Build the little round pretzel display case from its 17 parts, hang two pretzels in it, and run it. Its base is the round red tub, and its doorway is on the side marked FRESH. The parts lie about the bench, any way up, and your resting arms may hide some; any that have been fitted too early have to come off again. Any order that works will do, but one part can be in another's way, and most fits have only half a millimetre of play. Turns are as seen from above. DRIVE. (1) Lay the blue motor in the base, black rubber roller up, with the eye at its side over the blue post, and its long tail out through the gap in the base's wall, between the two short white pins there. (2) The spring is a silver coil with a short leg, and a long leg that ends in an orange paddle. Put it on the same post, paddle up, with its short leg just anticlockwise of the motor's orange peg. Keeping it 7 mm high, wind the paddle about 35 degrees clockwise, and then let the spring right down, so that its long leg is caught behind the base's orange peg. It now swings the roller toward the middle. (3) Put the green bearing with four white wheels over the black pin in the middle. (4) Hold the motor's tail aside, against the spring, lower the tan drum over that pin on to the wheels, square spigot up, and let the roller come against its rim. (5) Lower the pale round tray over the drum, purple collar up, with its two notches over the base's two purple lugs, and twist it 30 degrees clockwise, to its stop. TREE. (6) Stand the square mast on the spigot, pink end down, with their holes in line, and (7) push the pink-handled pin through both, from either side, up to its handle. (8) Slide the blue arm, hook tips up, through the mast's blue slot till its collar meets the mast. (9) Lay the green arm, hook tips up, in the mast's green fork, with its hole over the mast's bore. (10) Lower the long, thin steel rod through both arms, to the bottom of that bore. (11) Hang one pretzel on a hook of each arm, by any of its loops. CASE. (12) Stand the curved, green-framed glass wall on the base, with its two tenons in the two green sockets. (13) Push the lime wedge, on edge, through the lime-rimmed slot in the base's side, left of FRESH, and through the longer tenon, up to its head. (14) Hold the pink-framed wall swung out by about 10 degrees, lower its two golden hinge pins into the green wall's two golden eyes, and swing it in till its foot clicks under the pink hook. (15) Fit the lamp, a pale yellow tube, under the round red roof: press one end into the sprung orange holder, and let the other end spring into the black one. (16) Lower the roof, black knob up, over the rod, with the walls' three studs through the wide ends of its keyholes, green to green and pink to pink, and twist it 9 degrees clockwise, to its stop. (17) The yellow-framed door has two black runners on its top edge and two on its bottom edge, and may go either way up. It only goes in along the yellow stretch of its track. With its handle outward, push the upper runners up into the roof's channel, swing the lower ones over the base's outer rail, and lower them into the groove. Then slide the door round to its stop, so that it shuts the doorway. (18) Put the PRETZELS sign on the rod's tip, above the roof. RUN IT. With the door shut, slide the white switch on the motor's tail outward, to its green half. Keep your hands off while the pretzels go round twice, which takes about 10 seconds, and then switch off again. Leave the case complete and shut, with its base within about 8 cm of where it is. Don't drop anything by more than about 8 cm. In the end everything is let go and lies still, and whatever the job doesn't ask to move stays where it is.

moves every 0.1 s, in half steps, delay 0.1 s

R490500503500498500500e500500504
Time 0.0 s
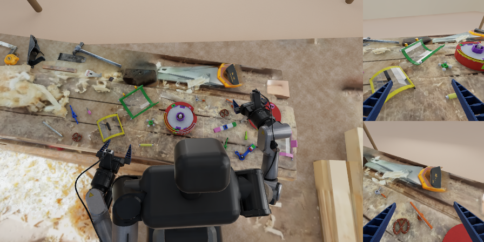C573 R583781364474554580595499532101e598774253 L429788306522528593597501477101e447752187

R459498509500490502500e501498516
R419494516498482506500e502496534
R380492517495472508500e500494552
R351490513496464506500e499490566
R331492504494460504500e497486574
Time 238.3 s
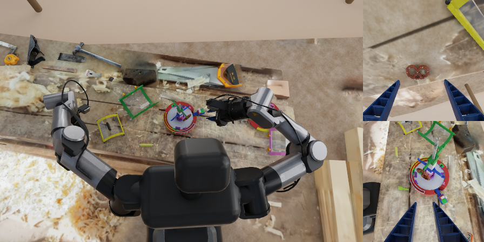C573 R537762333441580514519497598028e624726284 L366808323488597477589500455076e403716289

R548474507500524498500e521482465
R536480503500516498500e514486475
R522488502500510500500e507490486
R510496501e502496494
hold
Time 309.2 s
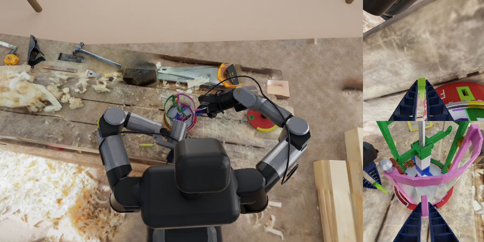C573 R524790348430571496493499600010e611721301 L508812311512599508414506550011e438722311

L470506502503522492490e436536467
L474504502502516496490e452528472
L484504501502510498490e471518482
L494500502e489508491
hold
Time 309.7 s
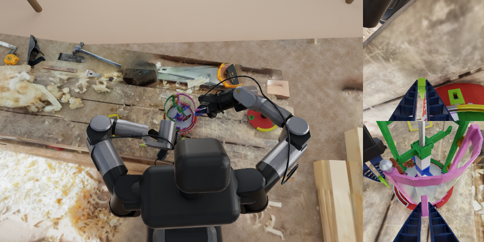C573 R524790348430571496493499600010e611721301 L502814311518598507425509565011e425730305

hold
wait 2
L494500502502496500490e498500498
L480504505506484504490e496496498
L463506507510472507490e492492497
L455504509512468505490e490488497
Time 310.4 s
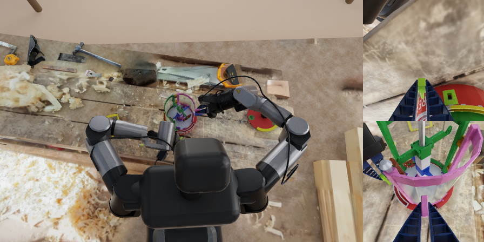C573 R524790348430571496493499600010e611721301 L499814312516598512419506559012e424730304

L455500511514466503490e488486497
L461498509512470503490e492488497
L476498504508482501490e496494500
L490498501504494500490e498496500
hold
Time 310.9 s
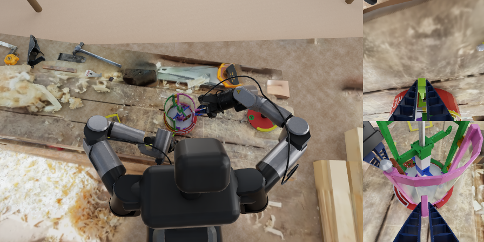C573 R524790348430571496493499600010e611721301 L490814314510597524407500538012e421727303

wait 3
L500502504
L501502508
L503502510500498500490
L505500510e513478513
L507500513e517472513
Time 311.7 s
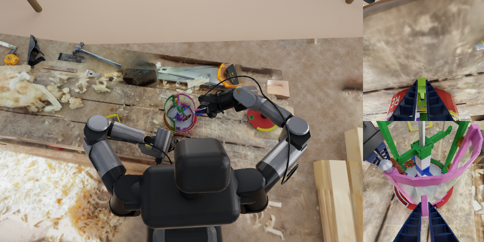C573 R524790348430571496493499600010e611721301 L490814316510597524407500537012e422726304

L505498514
L503500508
L503500510
L505500510
L505500510e513484509
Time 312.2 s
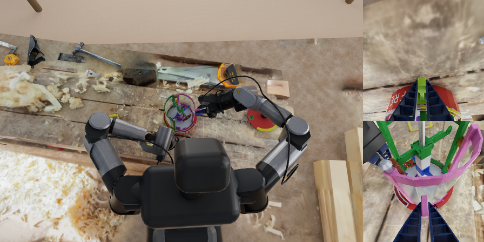C573 R524790348430571496493499600010e611721301 L491814318510597524407500537012e424723305

L505498512e513480509
L503500510
L503500508
L504500506
L503500508
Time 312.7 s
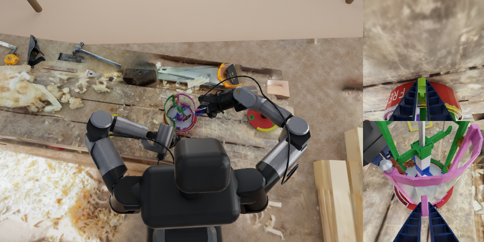C573 R524790348430571496493499600010e611721301 L492814320510597524407500537012e425720307

L503500510
L503500510
L505500512
L505500510e510490505
L505500510e510490505
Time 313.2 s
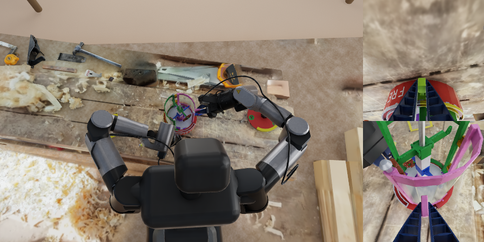C573 R524790348430571496493499600010e611721301 L493814322510597524407500537012e426720307

L503500508
L503500508
L502500506
L502500504
L502500504
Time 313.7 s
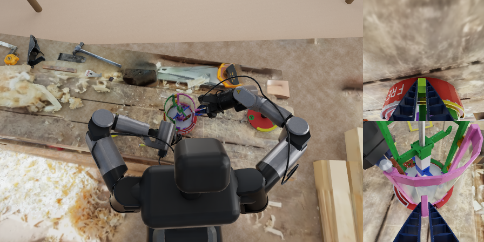C573 R524790348430571496493499600010e611721301 L493814323509597524407500537012e427719308

L502500504
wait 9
R500502498500500500516
R500502498500500500516
R500500498500500500513
R502496506
R502496506
R502498504
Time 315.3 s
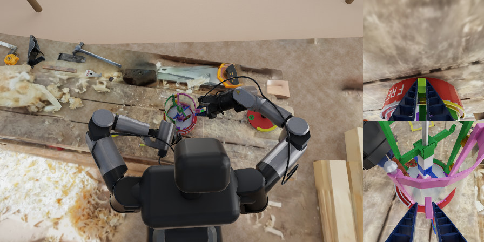C573 R524791347430571495493500600025e612721300 L493814323509597524407500537012e427719308

R502498504
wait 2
R510488503
R520478503
R534464502
R542456501
R528470502500500500533
R508488503500500500533
